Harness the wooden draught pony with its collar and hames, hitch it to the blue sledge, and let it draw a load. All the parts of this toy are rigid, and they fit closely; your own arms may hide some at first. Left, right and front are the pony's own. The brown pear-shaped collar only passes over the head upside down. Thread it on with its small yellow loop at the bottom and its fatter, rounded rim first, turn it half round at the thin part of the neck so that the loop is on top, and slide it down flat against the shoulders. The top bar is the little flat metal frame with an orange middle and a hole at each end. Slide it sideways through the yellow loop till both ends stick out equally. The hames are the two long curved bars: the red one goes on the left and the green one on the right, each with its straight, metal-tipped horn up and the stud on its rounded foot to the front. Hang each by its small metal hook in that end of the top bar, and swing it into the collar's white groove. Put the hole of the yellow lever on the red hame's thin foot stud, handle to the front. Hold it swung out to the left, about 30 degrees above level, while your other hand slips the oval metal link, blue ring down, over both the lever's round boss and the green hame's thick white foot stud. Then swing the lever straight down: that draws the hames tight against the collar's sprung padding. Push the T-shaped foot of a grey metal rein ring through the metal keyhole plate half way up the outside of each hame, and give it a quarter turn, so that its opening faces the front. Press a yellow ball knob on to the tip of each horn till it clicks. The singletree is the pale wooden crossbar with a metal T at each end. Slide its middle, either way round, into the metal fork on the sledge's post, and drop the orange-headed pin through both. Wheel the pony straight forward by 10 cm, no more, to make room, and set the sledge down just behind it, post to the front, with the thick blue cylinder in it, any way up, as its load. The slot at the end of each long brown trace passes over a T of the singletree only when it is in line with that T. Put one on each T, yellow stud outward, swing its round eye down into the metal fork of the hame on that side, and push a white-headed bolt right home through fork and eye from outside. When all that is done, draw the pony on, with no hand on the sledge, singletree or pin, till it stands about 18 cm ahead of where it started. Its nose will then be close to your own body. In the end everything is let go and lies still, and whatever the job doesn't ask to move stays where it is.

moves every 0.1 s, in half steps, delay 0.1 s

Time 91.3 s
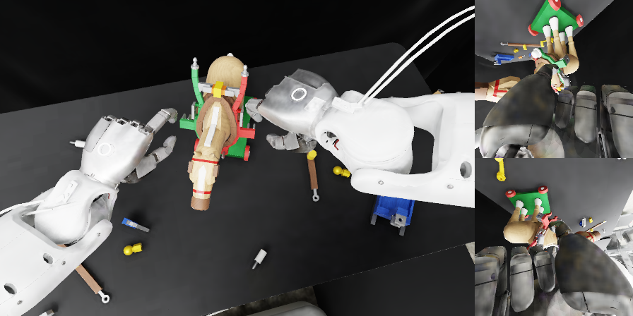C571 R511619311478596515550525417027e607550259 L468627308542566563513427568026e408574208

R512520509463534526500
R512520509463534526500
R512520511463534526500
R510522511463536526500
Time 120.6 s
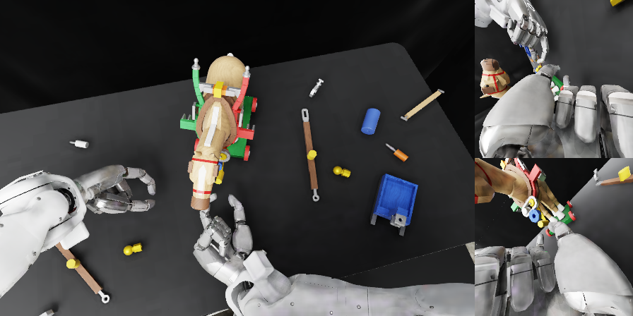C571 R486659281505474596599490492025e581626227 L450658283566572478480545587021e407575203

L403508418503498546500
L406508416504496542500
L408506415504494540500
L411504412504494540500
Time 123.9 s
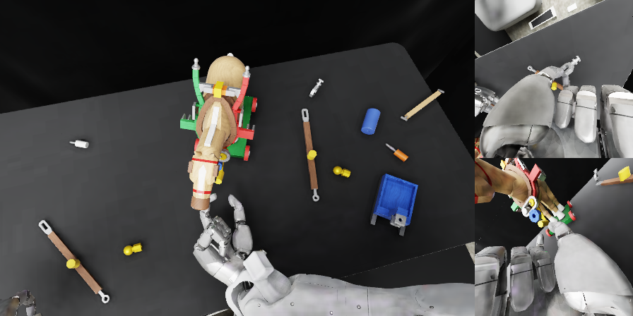C571 R486659281505474596599490492025e581626227 L402661227496599490446506584005e403559149

hold
hold
L525504531501494486498
L546510563503486472498
L563506586503480464498
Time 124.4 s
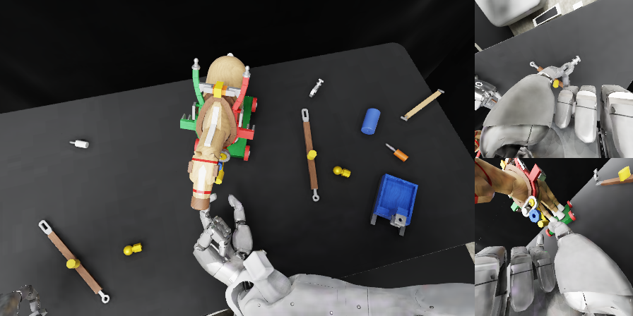C571 R486659281505474596599490492025e581626227 L406661231504599491443510582005e403560152

L571500594502476459498
L569490596503472457498
L565484595503468457498
L557478593502466459498
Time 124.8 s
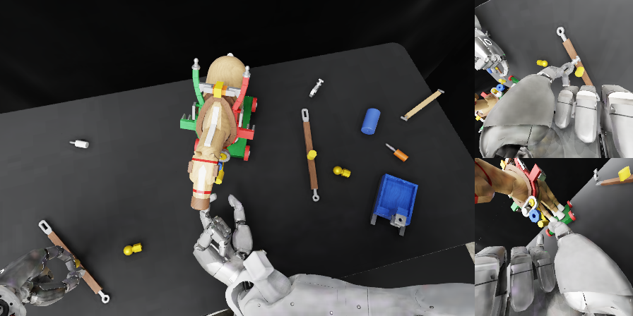C571 R486659281505474596599490492025e581626227 L419660251536593497433529569005e399563168

L553474592502464459498
L547468592502460461498
L541468591501460463498
L538466588499460465498
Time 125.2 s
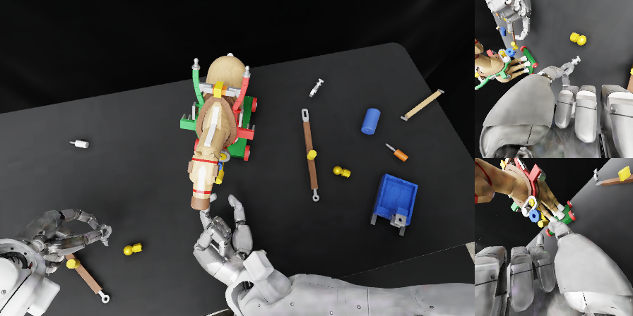C571 R486659281505474596599490492025e581626227 L429654271562577513428549549005e399566181

L536464587496458466498
L536460587494458467498
L536458585494458467498e515492564
L535458583491456469498e519486565
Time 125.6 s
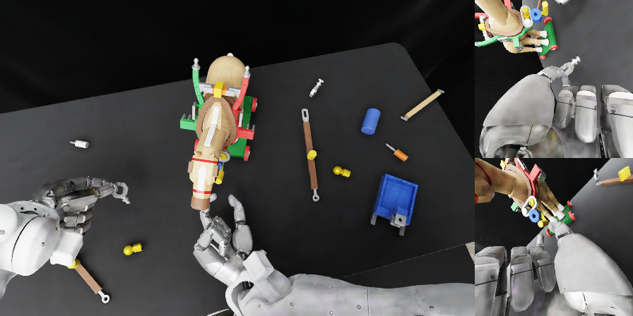C571 R486659281505474596599490492025e581626227 L435646290573560533432570523005e401568193

L534450587491456471498
L539454576485456469498
L540456570483458471498
L543460560479460470498e533470566
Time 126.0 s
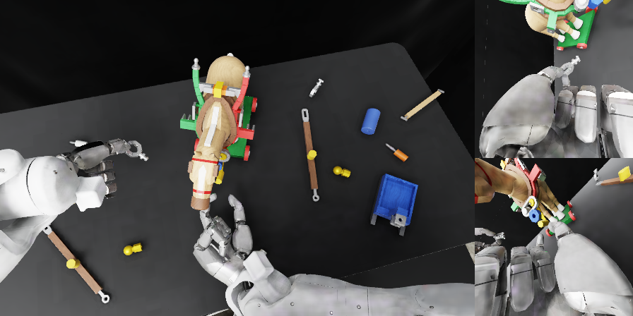C571 R486659281505474596599490492025e581626227 L442637307570547553447585494005e406566206

L546460555477460469498
L552462548476464473498
L559470537472466472498
L553478526473472477498
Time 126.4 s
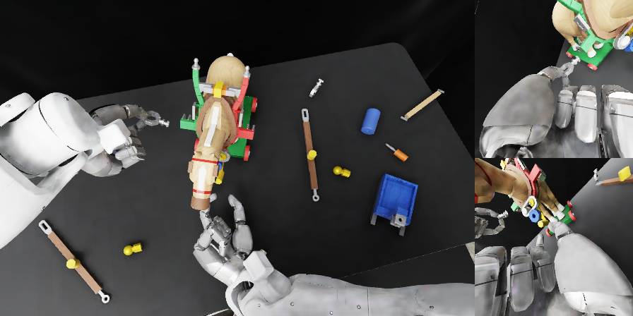C571 R486659281505474596599490492025e581626227 L452630317563543565474590465005e414560218

L546486514476480480498e539462541
L523492506488490489498
L506498501
hold
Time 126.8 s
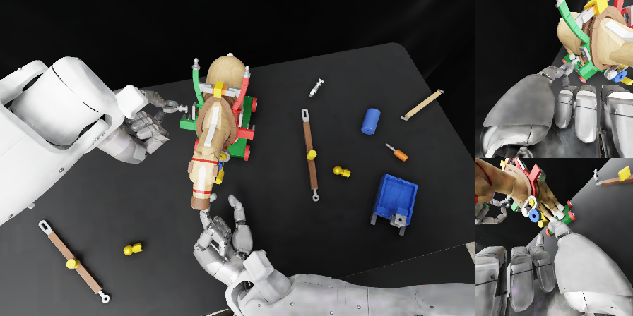C571 R486659281505474596599490492025e581626227 L460627319560544567490587451005e420554226

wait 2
L502500499
L506500500
L507500498501500502498
L505500497e511474507
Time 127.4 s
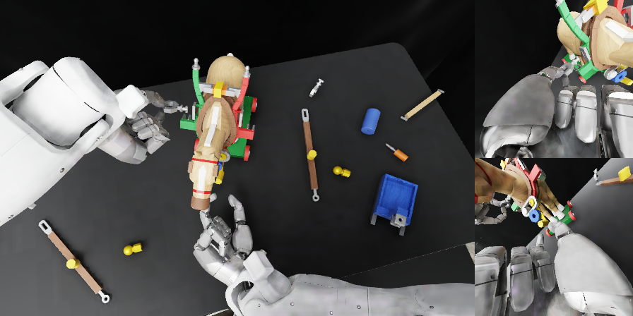C571 R486659281505474596599490492025e581626227 L460627319559545567490587451005e420554226

L504498499e515468508
L508494502
L508498500
L504498499
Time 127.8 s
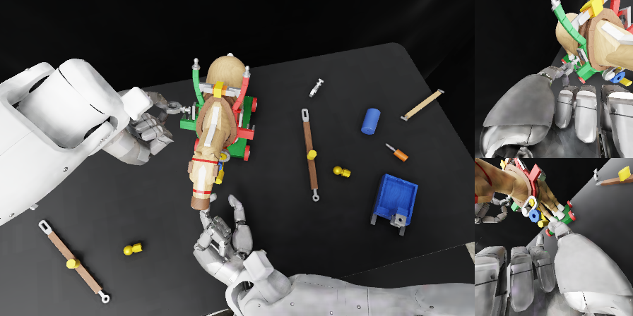C571 R486659281505474596599490492025e581626227 L462627319559545567489587452005e422550227

Le507482504
Le509482504
L501496502
hold
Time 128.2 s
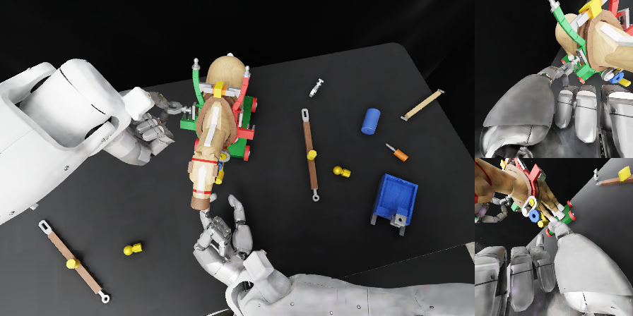C571 R486659281505474596599490492025e581626227 L462627319559545567489587452005e423548227

hold
hold
hold
hold
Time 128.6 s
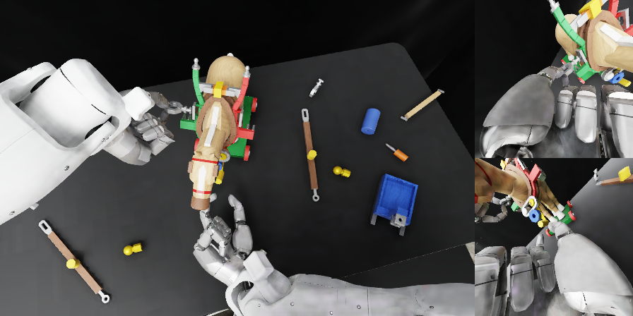C571 R486659281505474596599490492025e581626227 L462627319559545567489587452005e423548227

hold
L502500500
L502498499
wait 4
L502500500500498498498
L506500500
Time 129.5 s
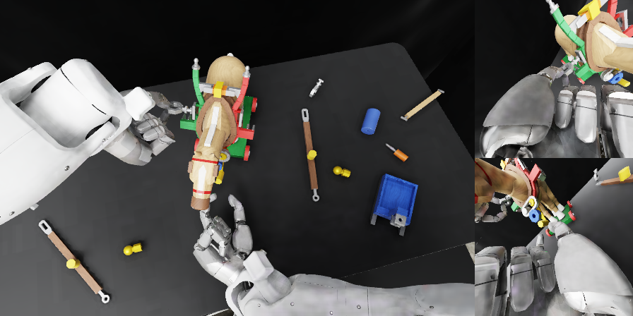C571 R486659281505474596599490492025e581626227 L462626319559544567489587452005e423548227

L505502497
L507502498e511484505
L506502500e513480507
L508496502
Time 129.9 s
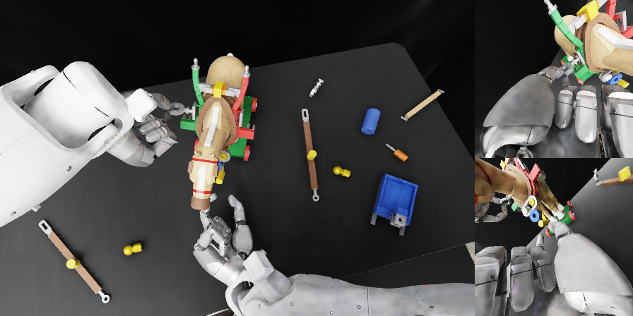C571 R486659281505474596599490492025e581626227 L463627318559544568490587452005e424547228

L508498500
L511500499
L508500500
L504500499e507488504
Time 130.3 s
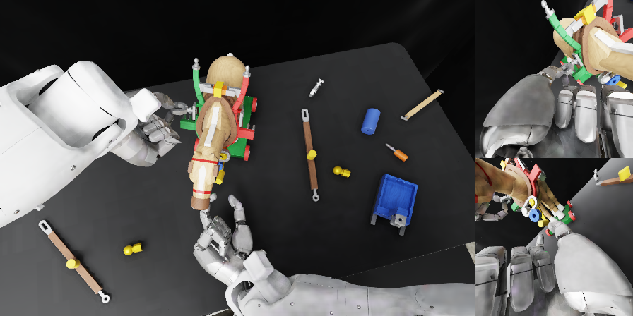C571 R486659281505474596599490492025e581626227 L465627318559544568490587452005e425545228

Le507488504
hold
hold
hold
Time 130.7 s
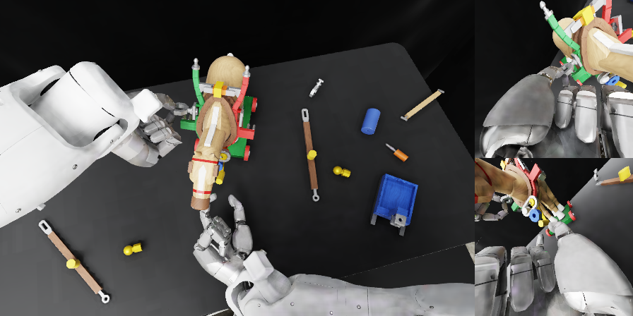C571 R486659281505474596599490492025e581626227 L465627318559544568490587452005e425545228

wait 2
L500500500515498498498
L500502498530498497498
L501504496532500496498
L498502500532500496498
L498502500534500494498
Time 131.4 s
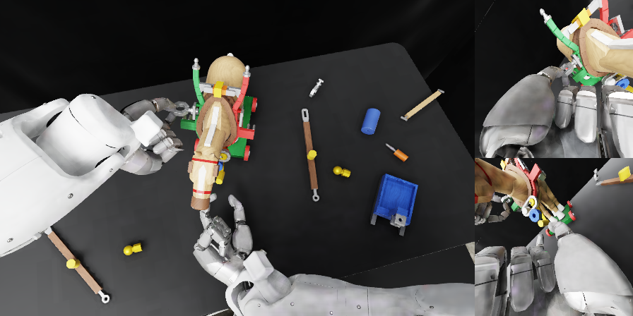C571 R486659281505474596599490492025e581626227 L465627318559528575492595471005e420548224

L498502500534502494498
L498502500532502496498
L499502498532500496498
L499504498534500496498
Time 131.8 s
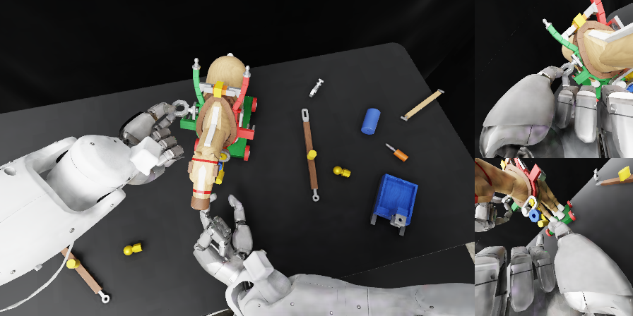C571 R486659281505474596599490492025e581626227 L465628318561505579496600497005e416554221

L500504500534502496498
L500504500533502494498
L500504498533502494498
L500504500532500496498
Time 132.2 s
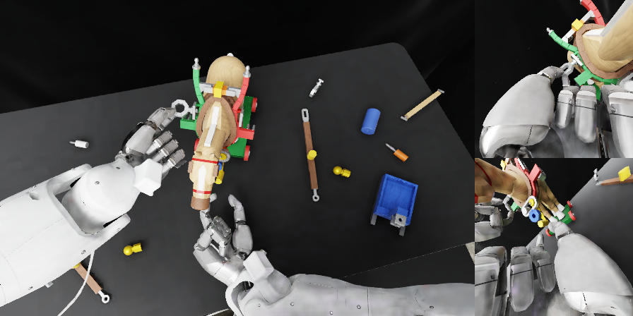C571 R486659281505474596599490492025e581626227 L465628318562482577499597523005e415562220

L500504500532500496498
L500504500532502496498
L500504500532502496498
L500504498532502496498e514556501
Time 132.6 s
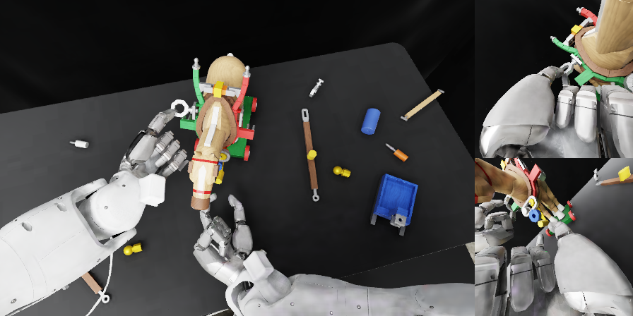C571 R486659281505474596599490492025e581626227 L465629319561462569503589546005e418570222

L502504499532500496498e517560498
L500504500533500494498
L502504500534502494498
L502504500534502496498
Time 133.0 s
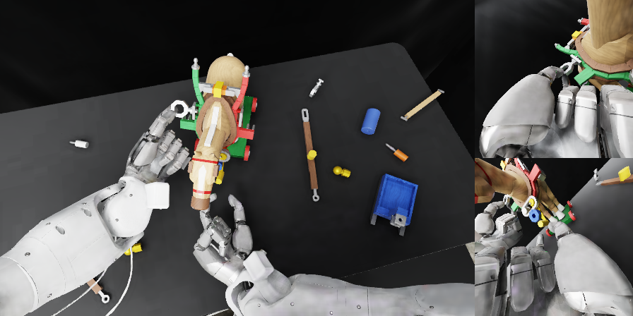C571 R486659281505474596599490492025e581626227 L465629319560443556506574568005e422582223

L502502500532502496498e538566497
L502502500533502494498e543580486
L500506500533500494498
L502506499517500496498
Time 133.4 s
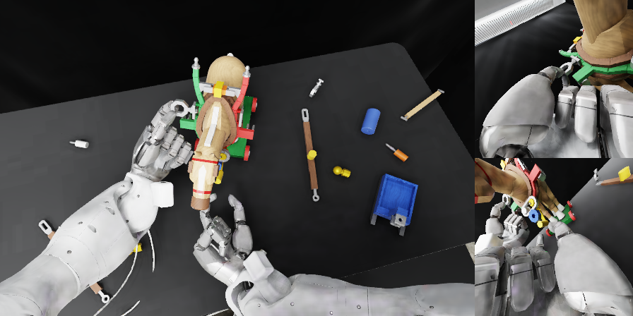C571 R486659281505474596599490492025e581626227 L465629319559429538510553584005e431595223

L502502499
hold
hold
L500500500500500500517
L500500500500500500517
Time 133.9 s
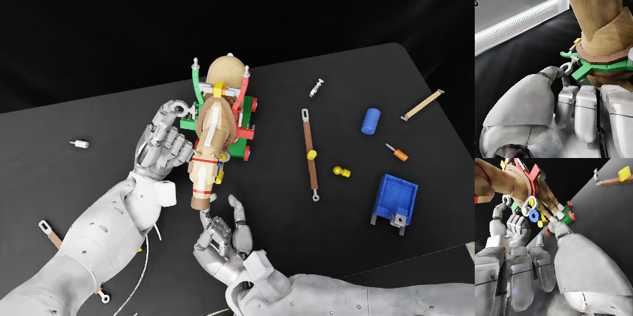C571 R486659281505474596599490492025e581626227 L465629319558427535510549586006e435600223

L500500500500500500510
hold
hold
hold
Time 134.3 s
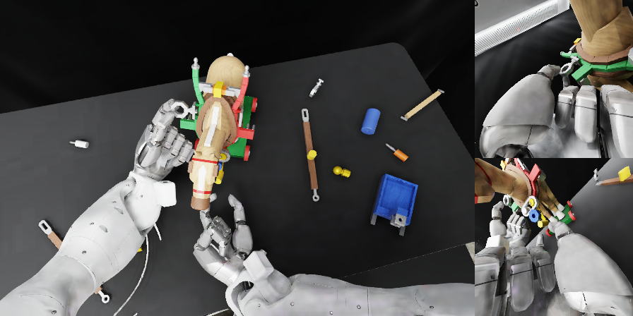C571 R486659281505474596599490492025e581626227 L465629319558427535510549586016e435600223

hold
L488508497
L476516496
L465526493
L457530489e518532484
L475518494e510522486
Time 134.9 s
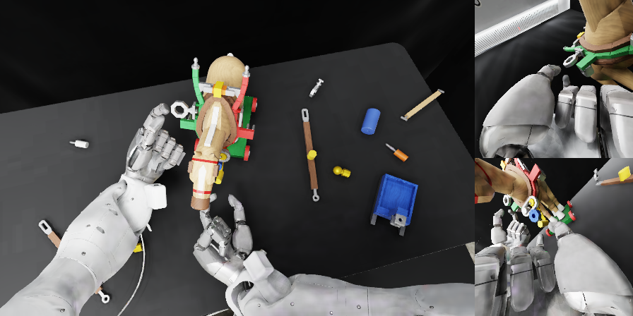C571 R486659281505474596599490492025e581626227 L459633318558427535510549587016e437603222

L495510497
hold
hold
hold
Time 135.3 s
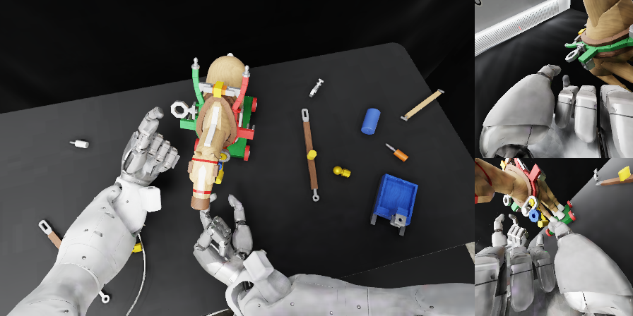C571 R486659281505474596599490492025e582626227 L457635318558427535510549587016e439605221

R529510518494504499495
R558520533486506499495
R576518552484512500500
R584512567483516504500
R579502578486518507500e538492497
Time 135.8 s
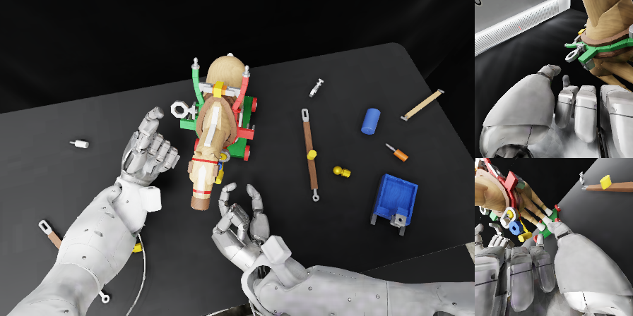C571 R499662290512485598598489486022e589624228 L457635318558427535510549587016e439605221

R573494586488520507500e523494498
R564494588489520510500
R559494593491520512500
R556498597489520512500
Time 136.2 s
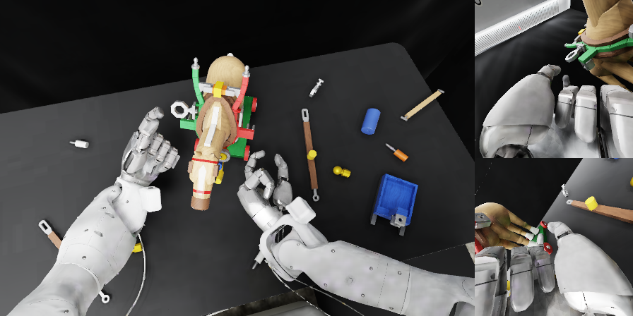C571 R514661310528495596596493472022e593623229 L457635318558427535510549587016e439605221

R554502598487522511500
R552506598486522513500
R550512595486520513500
R553516592484522515500
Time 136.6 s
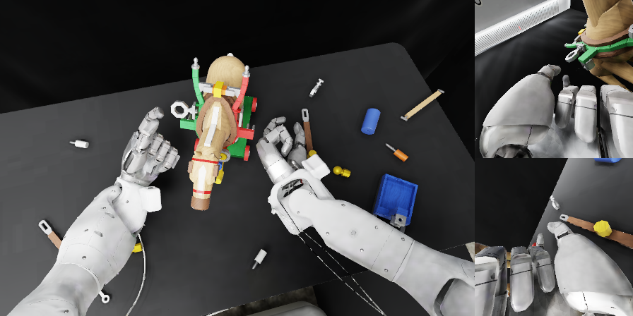C571 R526663332543508590590498457022e589621234 L457635318558427535510549587016e439605221

R554520588483522518500
R544520571485518517500
R534520552486514515500
R516510527492506508500
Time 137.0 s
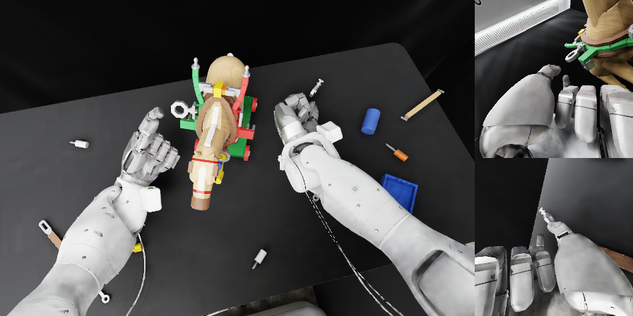C571 R538668350554525580583502444022e581618241 L457635318558427535510549587017e439605221

R500498506
hold
hold
hold
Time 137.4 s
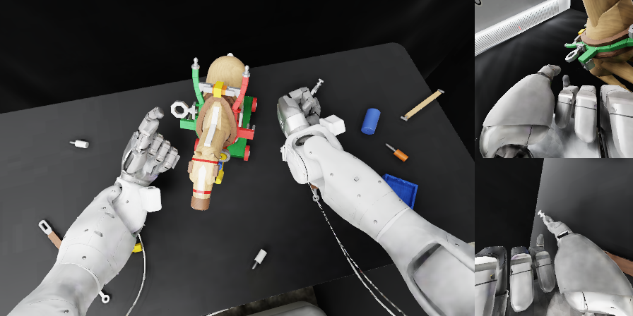C571 R539668352555528579582503442022e579617243 L457635318558427535510549587017e439605221

R509512513
R516522525500502500500
R513516524502502500494
R507512520502500500494
R506510516
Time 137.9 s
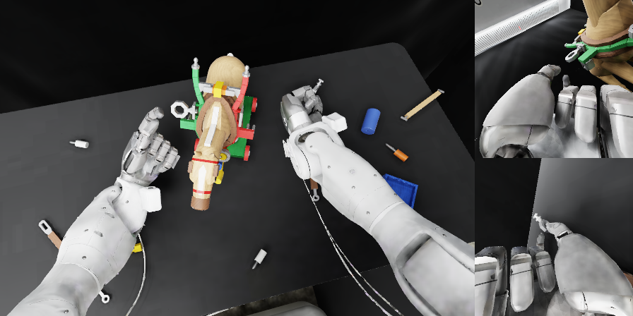C571 R542672356556528578581502442017e574615245 L457635318558427535510549587017e439605221

R503506513
R500502508500500502485
R497498503500500502485
hold
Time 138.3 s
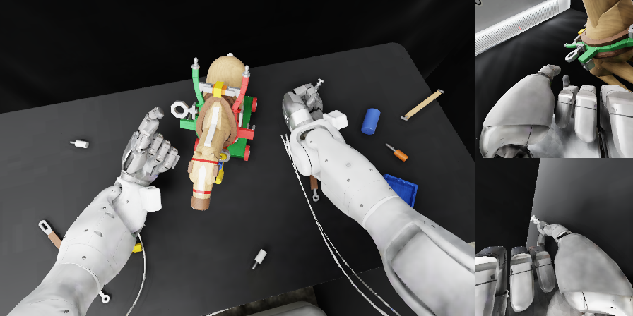C571 R543674358555528578581502442006e570613247 L457635318558427535510549587017e439605221

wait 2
R500482502
R500466500
R506452500
R506442500e543512484
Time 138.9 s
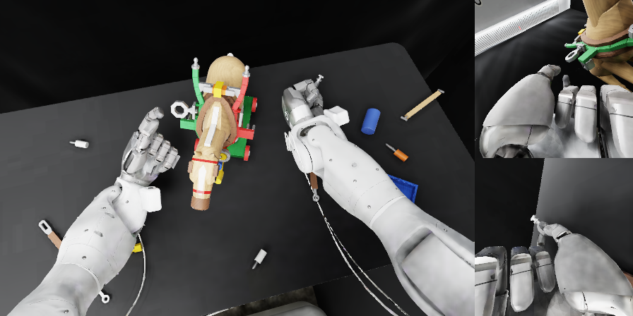C571 R542668358555528579581503442006e574614246 L457635318558427535510549587017e439605221

R506466500e520510486
R505496497
hold
hold
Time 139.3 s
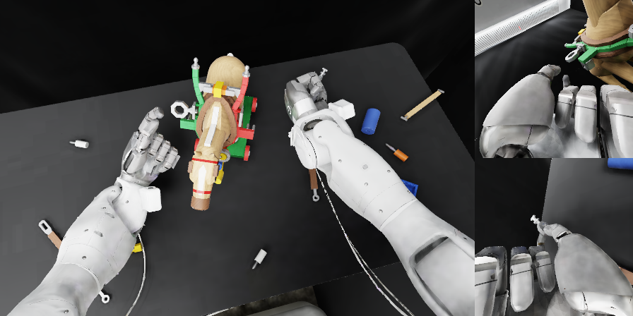C571 R543662358555528578581503442006e579615244 L457635318558427535510549587017e439605221

hold
R501494502506490477497
R499488506511478455497
R500486508512476452497
R500486508512476452497
R499486506513476450497
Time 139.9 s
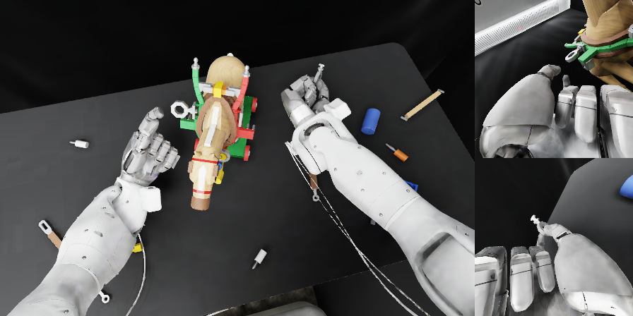C571 R542661358548505588587480454006e582613246 L457635318558427535510549587017e439605221

R499484506513476450497
R500486506512476452497
R500486506512476452497
R501488504515478450497
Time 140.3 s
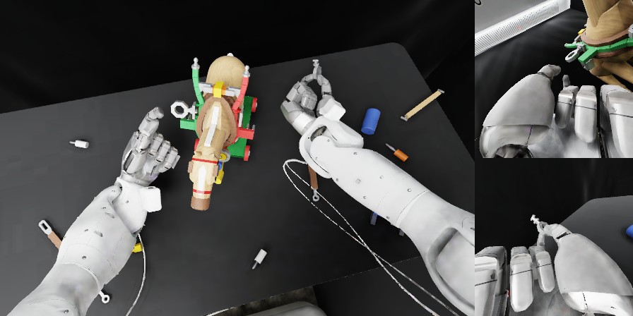C571 R541660359528482594581451467006e585610248 L457635318558427535510549587017e439605221

R501488504515478450497
R499488504515478450497
R501488504515478450497
R501490502514476452497
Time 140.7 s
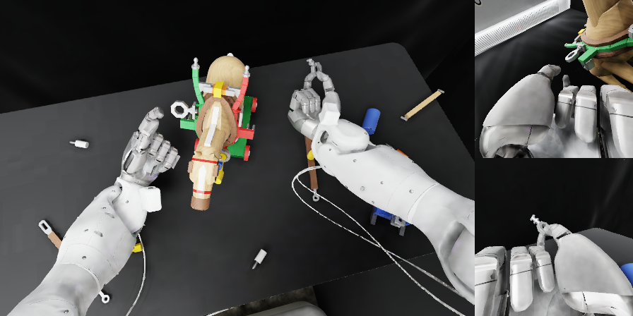C571 R542660359500465594562427472005e588607251 L457635318558427535510549587017e439605221

R502492500515476450497
R502492500515478450497
R501492502517478451497
R502494500517478451497
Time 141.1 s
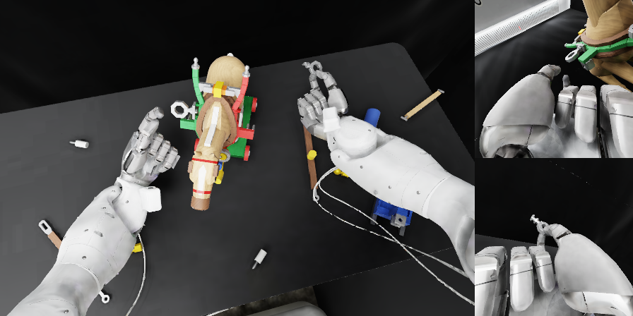C571 R544660358469461587536411472005e591603253 L457635318558427535510549587017e439605221

R502496499514478452497
R504496499516478452497
R504498499517478451497
R504500499517476451497
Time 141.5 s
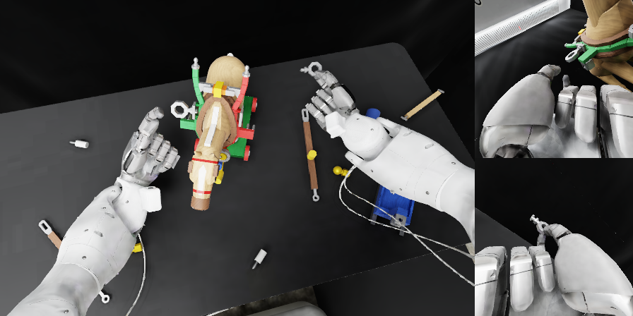C571 R546660358441468574506407464005e593598256 L457635318558427535510549587017e439605221

R505498497518476453497
R503500497518476453497
R503502497519476451497
R505502495518476453497
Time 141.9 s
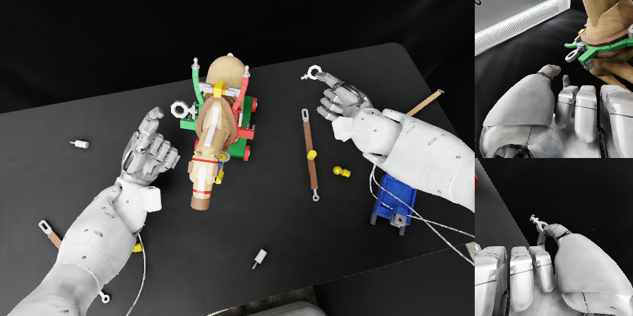C571 R548661358419485557481415451005e594594258 L457635318558427535510549587017e439605221

R507502496518476453497
R507502498518476453497
R505504495518474453497
R505504495518474453497
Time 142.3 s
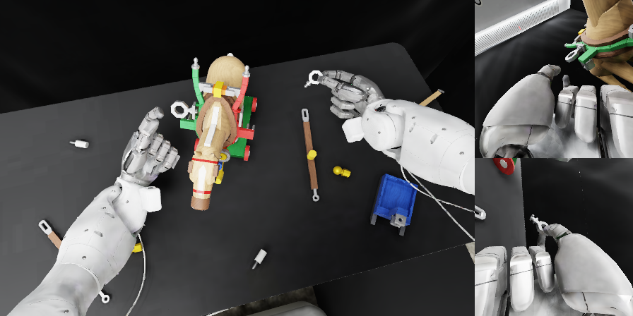C571 R551661357409510540464433435005e595589260 L457635318558427535510549587017e439605221

R507504496518474455497
R507506496518472455497e500486506
R508506494519470455497e499486506
R512508493517472457497
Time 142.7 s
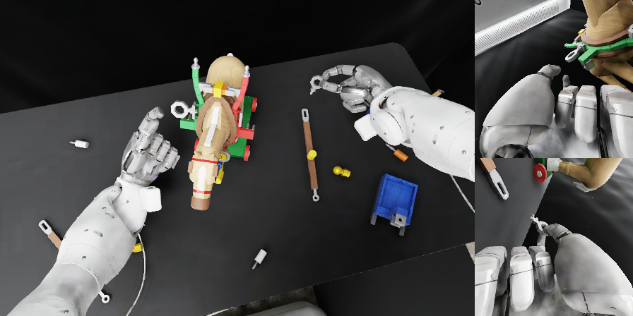C571 R553661357411539524460458419005e594584262 L457635318558427535510549587017e439605221

R509506496517470457497
R509506496517468457497
R510508494519468455497
R510508494519468457497
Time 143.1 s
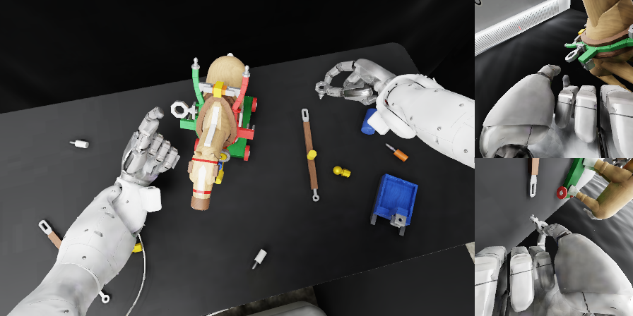C571 R556662357425565511471481406005e592580264 L457635318558427535510549587017e439605221

R510506494517468459497
R510506494517466459497
R510508494515466458497
R512508493515464458497
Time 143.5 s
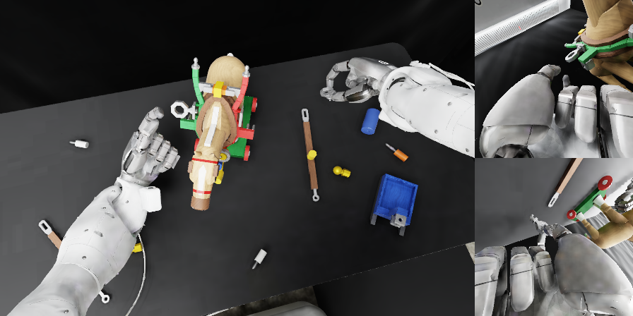C571 R558662356448585503493500400005e589575266 L457635318558427535510549587017e439605221

R512506495514464460497
R510506494514462460497
R510508494514462460497
R510508494512460460497
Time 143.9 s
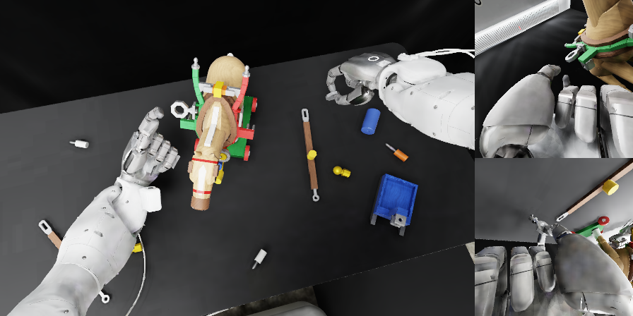C571 R559663354476597502523508403005e585572267 L457635318558427535510549587017e439605221

R508506494512460462497
R505504495510464468497
R505502497507470473497
R502500499504484484497e498496501
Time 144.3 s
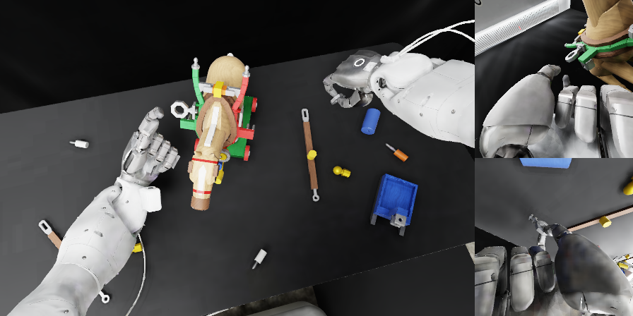C571 R559665353502600507551505414005e580569268 L457635318558427535510549587017e439605221

Re506498500
hold
hold
hold
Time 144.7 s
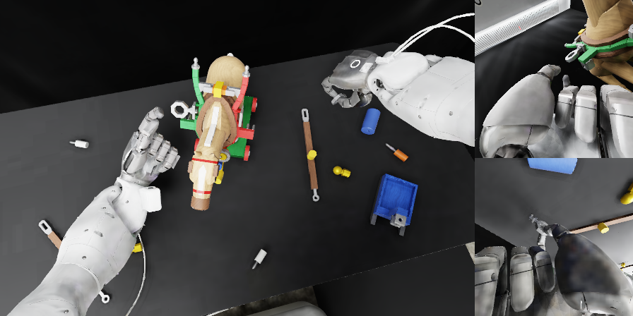C571 R559665353506600508555504417005e579569268 L457635318558427535510549587017e439605221

hold
hold
R500506500
R500510500
R500512498
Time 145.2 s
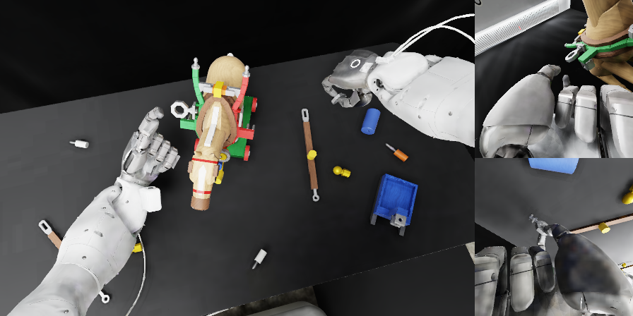C571 R559665353506599509555504417005e579570268 L457635318558427535510549587017e439605221

R500510498
R499508498
R498508500500500502497
R498508500
